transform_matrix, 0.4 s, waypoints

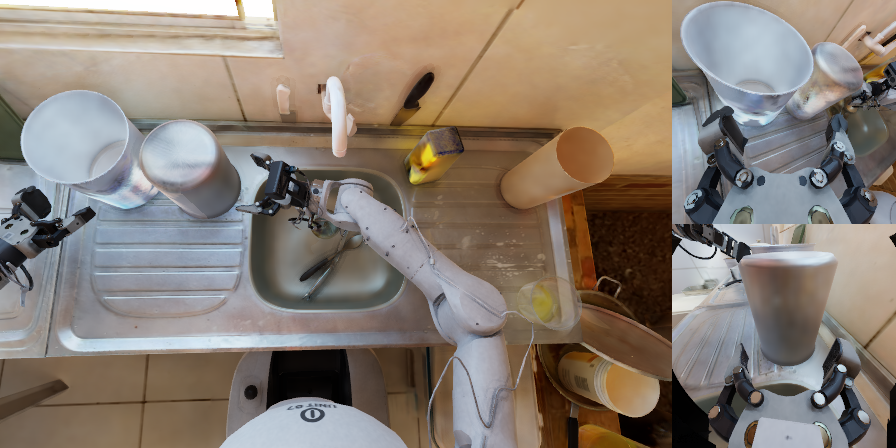R 542 148 110, 21 98 0, 98 -21 0, 115. L 471 439 199, 81 -44 -39, -32 -89 33, 112. Camera 284 9 866, 21 -8 -97, -2 -100 8
right matrix: 0.005 0.977 0.213 0.542 0.004 -0.213 0.977 0.148 1.000 -0.004 -0.005 0.110; gripper: 0.115
left matrix: 0.491 -0.318 0.811 0.471 0.144 -0.889 -0.435 0.439 0.859 0.330 -0.390 0.199; gripper: 0.112

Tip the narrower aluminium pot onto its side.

right matrix: 0.006 0.977 0.212 0.542 0.003 -0.212 0.977 0.148 1.000 -0.005 -0.005 0.110; gripper: 0.114
left matrix: 0.190 -0.543 0.818 0.453 0.077 -0.822 -0.564 0.361 0.979 0.169 -0.114 0.131; gripper: 0.115
